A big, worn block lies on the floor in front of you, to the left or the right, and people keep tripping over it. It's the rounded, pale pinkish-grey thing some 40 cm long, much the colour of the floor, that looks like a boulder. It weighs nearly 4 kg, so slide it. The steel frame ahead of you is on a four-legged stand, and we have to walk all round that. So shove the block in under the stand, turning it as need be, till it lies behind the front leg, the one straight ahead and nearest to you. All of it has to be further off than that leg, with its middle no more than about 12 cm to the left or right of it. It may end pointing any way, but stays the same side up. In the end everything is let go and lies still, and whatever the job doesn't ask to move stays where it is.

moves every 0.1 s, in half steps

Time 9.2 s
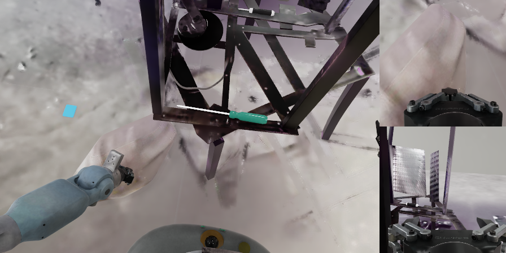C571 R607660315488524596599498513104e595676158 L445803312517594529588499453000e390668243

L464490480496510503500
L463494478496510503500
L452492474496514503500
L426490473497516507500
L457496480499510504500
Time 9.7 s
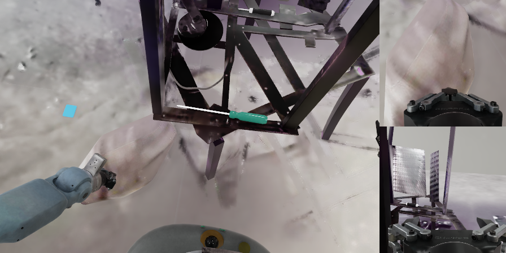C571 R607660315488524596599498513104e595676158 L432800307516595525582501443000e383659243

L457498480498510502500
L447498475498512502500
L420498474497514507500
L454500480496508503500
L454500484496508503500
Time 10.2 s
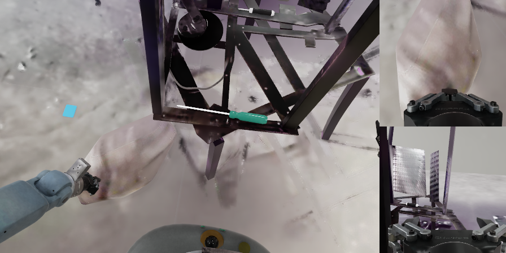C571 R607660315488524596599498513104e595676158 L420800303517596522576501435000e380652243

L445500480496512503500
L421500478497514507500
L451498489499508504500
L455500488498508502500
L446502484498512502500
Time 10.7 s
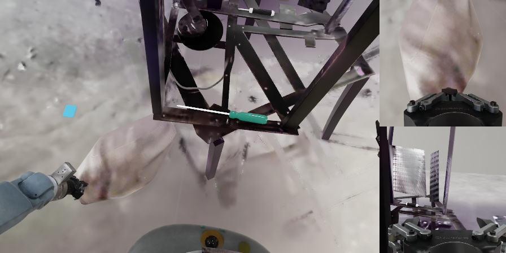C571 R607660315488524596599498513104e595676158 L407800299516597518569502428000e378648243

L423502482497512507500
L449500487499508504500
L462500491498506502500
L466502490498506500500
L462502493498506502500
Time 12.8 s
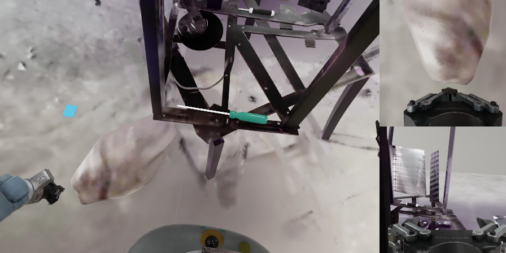C571 R607660315488524596599498513104e595676158 L386807297511598516558507419000e380651244

L487542519503500507500
L486544513503500507500
L487558519506502511500
L495574515506502511500
L494546511505502507500
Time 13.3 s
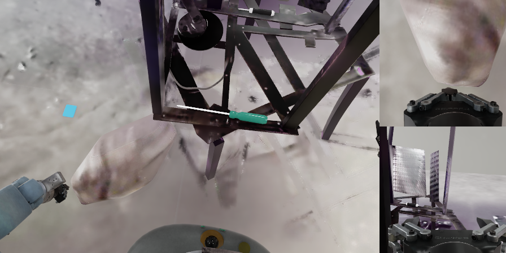C571 R607660315488524596599498513104e595676158 L385820300504598520556514418000e388664246

L488544510506502511500
L490560510509502515500
L509576506509504515500
L501546504504502509500
L501538506507502513500
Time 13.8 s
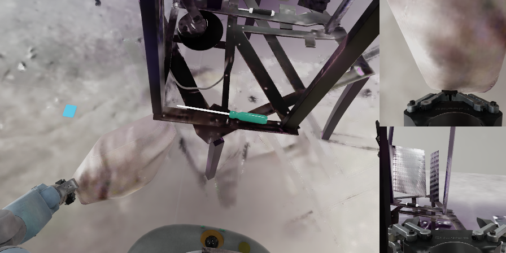C571 R607660315488524596599498513104e595676158 L384834302494596527551526418000e400678248

L508550511512504520500
L528546497506502511500
L532518498
L524494508
L552496517503500495500
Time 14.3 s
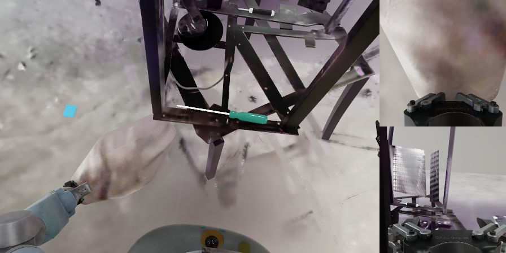C571 R607660315488524596599498513104e595676158 L389840303486594530548533419000e408684248

L557496522504502491500
L569496532506502489500
L581494542508502486500
L596490537507498482500
L608486531508494480500
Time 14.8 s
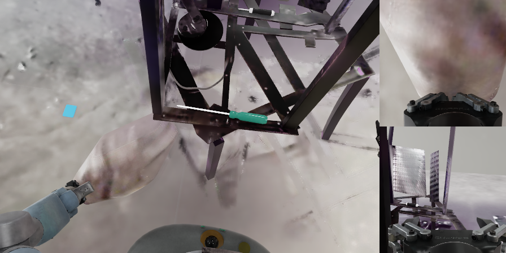C571 R607660315488524596599498513104e595676158 L392838303487595530550532419000e405683248

L617484527508490478500
L500500500500500500500
L500500500500500500500
L499498504
L507496503
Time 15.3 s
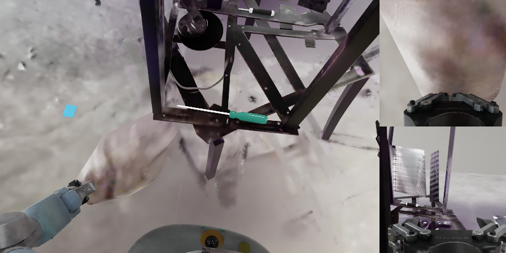C571 R607660315488524596599498513104e595676158 L394837303488595530552532421000e404682247

hold
hold
hold
L492502489497498493540
L484504479491496485540
L481504483494498491540
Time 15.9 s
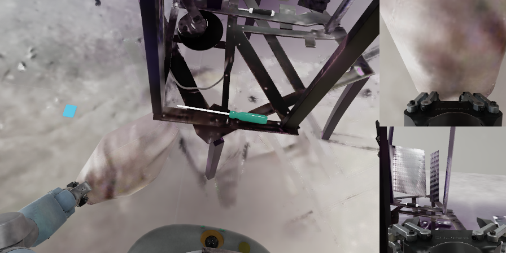C571 R607660315488524596599498513104e595676158 L393838300494596527555526421034e404681247

L481504487495498495540
L491508483494498491540
L493508485494496491540
L492508489495496495536
L499506494497498494523
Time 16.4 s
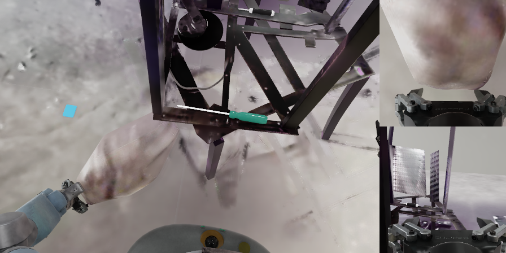C571 R607660315488524596599498513104e595676158 L391840296500597522558518421098e405682247

L503506495497500494511
L499506494
L498504498500498498500
L501504496
L501504494497498496500
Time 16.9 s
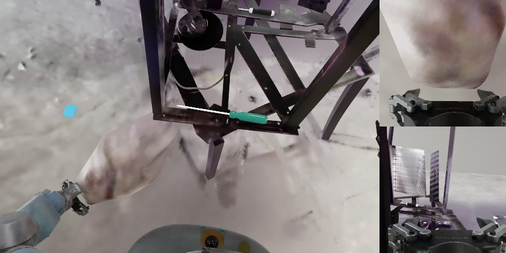C571 R607660315488524596599498513104e595676158 L392841295502598521559515421104e407684248

L505504493
hold
hold
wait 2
L519506513501500496500
L535512524501500494500
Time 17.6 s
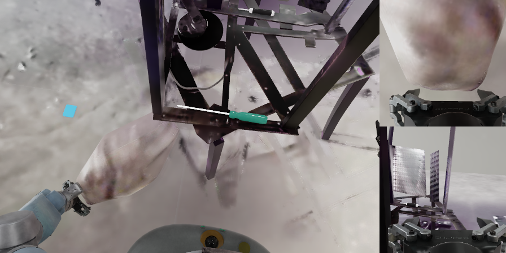C571 R607660315488524596599498513104e595676158 L393842295504598520560514421104e409685248

L544514528501500494500
L542510529501500496500
L535504524
L535500522
L546494530503502495500
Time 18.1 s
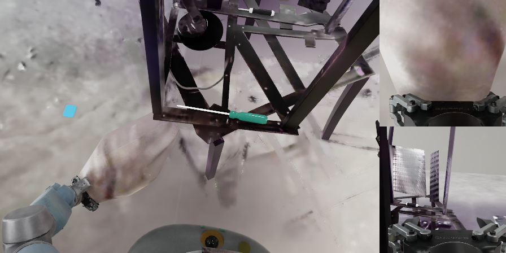C571 R607660315488524596599498513104e595676158 L400844299505598519561512422104e414687251

L560488538506502491500
L568480546510502486491
L575476551511502484491
L500500500500500500500
L500500500500500500504
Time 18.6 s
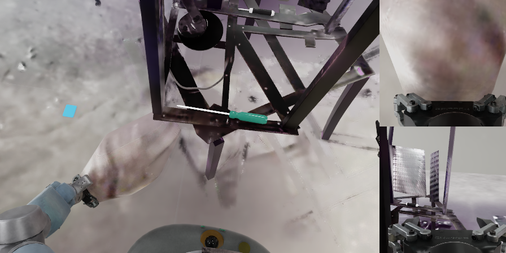C571 R607660315488524596599498513104e595676158 L401842301506598521562513422096e411686251

L497506494500500500506
L497504494
L497504493
L499502496
hold
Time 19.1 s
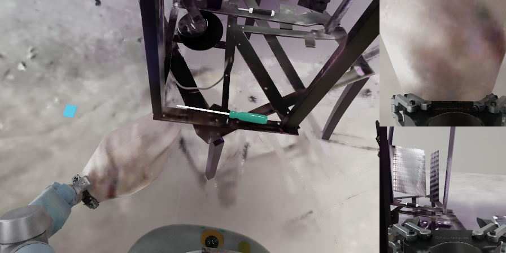C571 R607660315488524596599498513104e595676158 L401843301506598521562513422100e413687251

hold
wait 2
L500504498500502498500
L498508500500506498500
L497508505
L498504511
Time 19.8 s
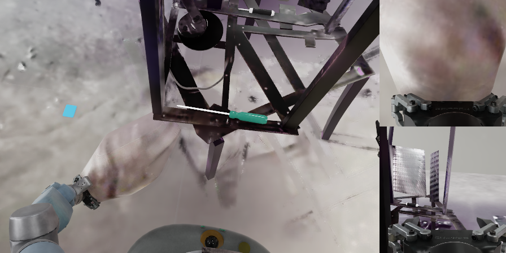C571 R607660315488524596599498513104e595676158 L402844301508598521560512421100e417689252

L506500511
L514498512502500498500
L518498511
L521498512
L523498514
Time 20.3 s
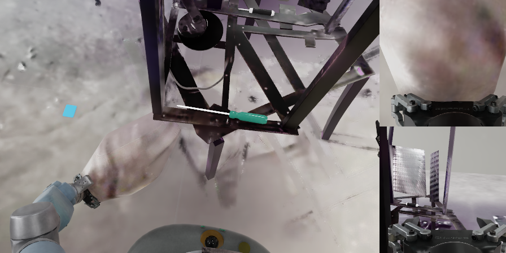C571 R607660315488524596599498513104e595676158 L402844301507598520560512421100e418689253

L525498516503502495500
L530498517503502493500
L532496518503502493500
L532496518503500495500
L532498518503500495500
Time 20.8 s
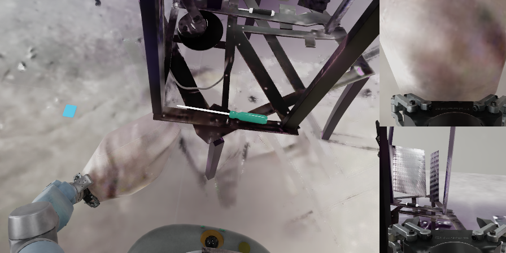C571 R607660315488524596599498513104e595676158 L402844302507598520560512421100e417688253

L533500514503502493500
L531500514503502493500
L531500514503502495500
L531500514
L531498513
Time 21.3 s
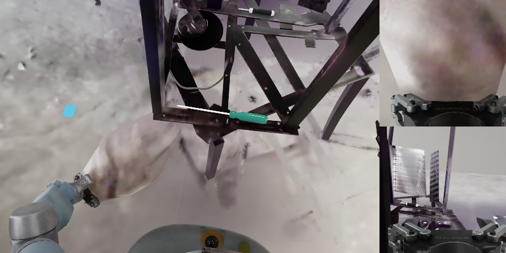C571 R607660315488524596599498513104e595676158 L402844303507598521560513421101e417689253

L531498513501502494500
L531500513501502494500
L531500513503502495500
L531500513
L530500511501502494500
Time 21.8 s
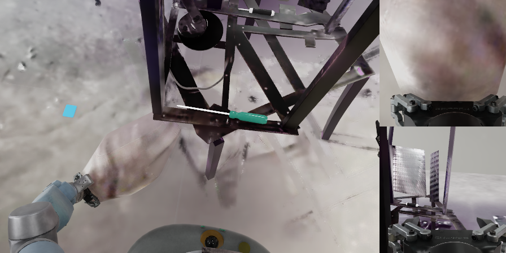C571 R607660315488524596599498513104e595676158 L402844303507597521560512421101e417688253

L530500511501502494500
L529500511
L531500513
L531500513
L530500511
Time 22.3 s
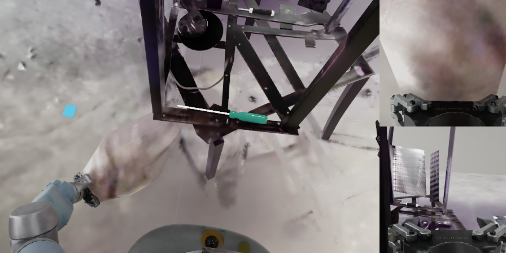C571 R607660315488524596599498513104e595676158 L402844303508598521560512421101e417688253

L530500511
L536498520503502493500
L544496528505502493500
L547490532506502491500
L552484537508502490500
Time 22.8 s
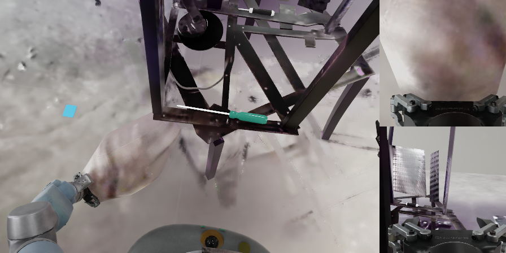C571 R607660315488524596599498513104e595676158 L403843303508598521560512421102e416688253

L552480537508502488500
L552476537508502488500
L549476535508500490492
L547476536508500490492
L550476537506500491492
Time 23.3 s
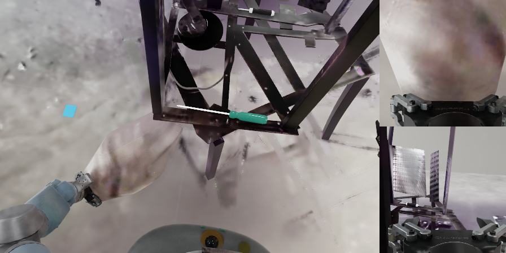C571 R607660315488524596599498513104e595676158 L405840303510597521560511421102e409684251

L549474542507500493490
L547480542509500492490
L544486541508500490490
L540488537507500493490
L537490536507500493490
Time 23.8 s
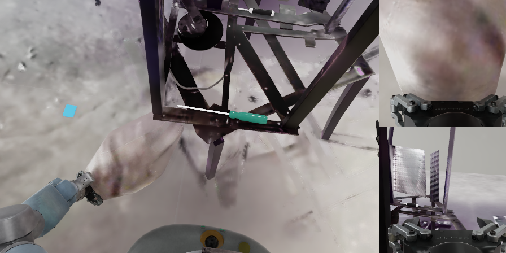C571 R607660315488524596599498513104e595676158 L407839304510597521560511421102e407683251

L537490536507500493490
L537488536507500493490
L537488536507500493490
L537488536507500493490
L548486540507500493490
L559482542507498493490
L571478542509496492490
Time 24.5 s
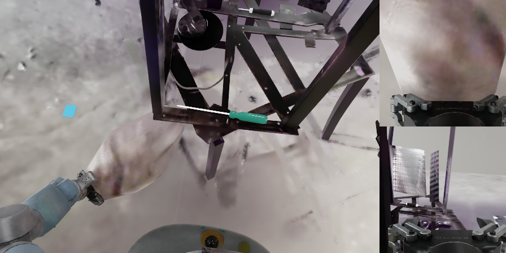C571 R607660315488524596599498513104e595676158 L409838304509597521561511421102e406682250

L577476540508494490490
L580476538508494490490
L578478536508494490490
L582480535508492490490
L584482537507492493490
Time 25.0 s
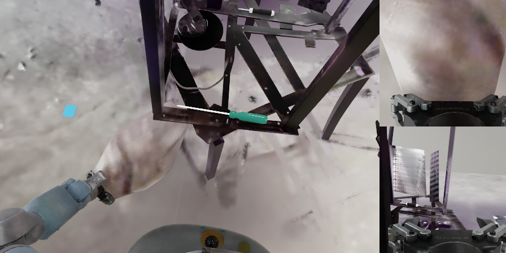C571 R607660315488524596599498513104e595676158 L418836304508597522566512426101e404681248

L589482538507490493490
L595480541508490490490
L602480544510490488504
L602480546508490490500
L602480546508488490500
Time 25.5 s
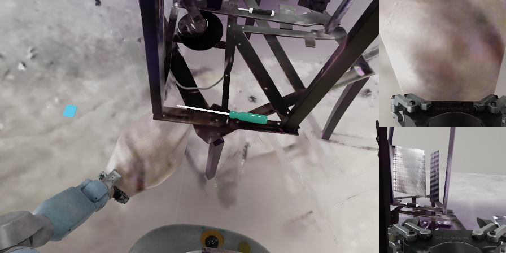C571 R607660315488524596599498513104e595676158 L430836304506597523573512433101e406683247

L605478549508488490500
L606476553508490490500
L606476557510490490500
L608476563512488490500
L500500500500500500500
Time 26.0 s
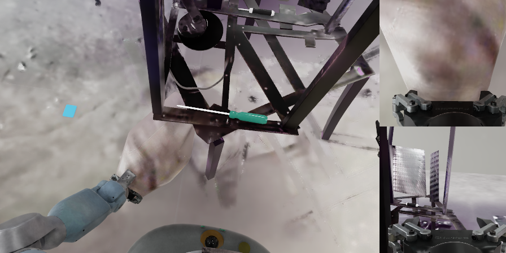C571 R607660315488524596599498513104e595676158 L439837303504597522578511438097e410686246

L500500500500500500500
L489504494
L489502496
L489500498
L494500499
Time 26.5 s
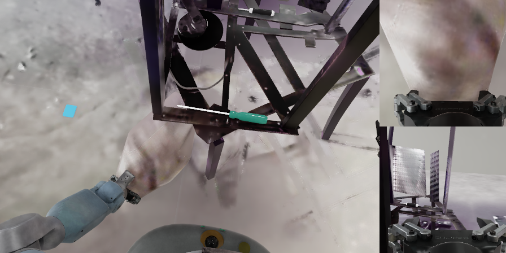C571 R607660315488524596599498513104e595676158 L438837302503598522578511438095e410686246

L496500499
L496500499
L497510496504494491514
L499522496510490480509
L499532492506496480507
L500538488501502484500
L504532501500504488500
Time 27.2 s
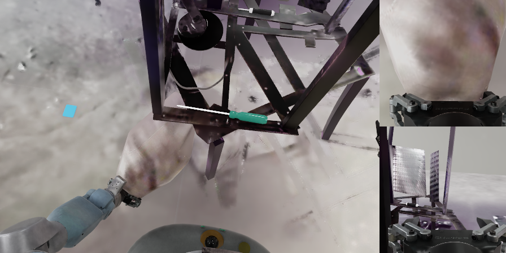C571 R607660315488524596599498513104e595676158 L440843301518595526581501441103e414689245

L502526510500504490500
L507514517
L506508519
L519500523
L527496523
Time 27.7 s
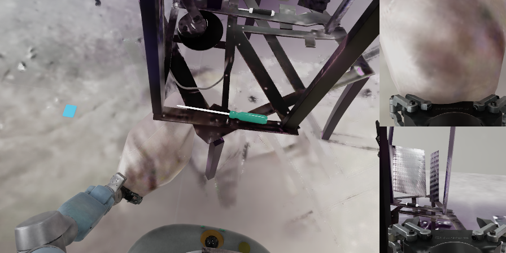C571 R607660315488524596599498513104e595676158 L442846305522594526580498440103e420692248

L527490525504500497500
L531488527505500495500
L530486527505500495500
L537480532505502493500
L540474537507502493500
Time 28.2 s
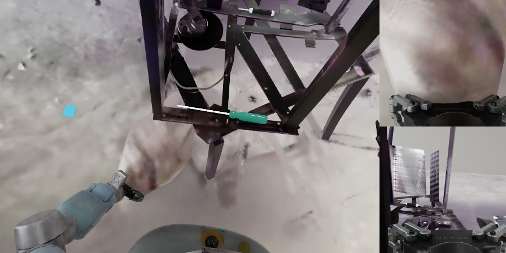C571 R607660315488524596599498513104e595676158 L444845306522594527580498440103e420691248

L544470541507500493500
L545468542509500492496
L543466545509500492500
L545464546509502492491
L546462548509500492491
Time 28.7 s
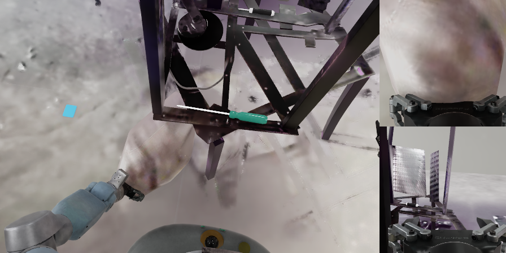C571 R607660315488524596599498513104e595676158 L444842306522594526580499440103e416690248

L548460552509500492492
L551460554508500490490
L548466552508500490490
L544472549509500492490
L541476545509502492490
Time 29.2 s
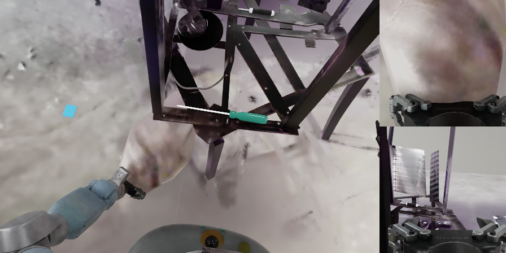C571 R607660315488524596599498513104e595676158 L446839308522594526580498440103e414688248

L539476546509502492490
L539478546509502492490
L539478546509502492490
L539478546509502492490
L539478546509500492490
L539478546509500492490
L545474555509500492490
L549470564509500492490
L557466575511500492490
L567462583512500490490
L572462588514500489490
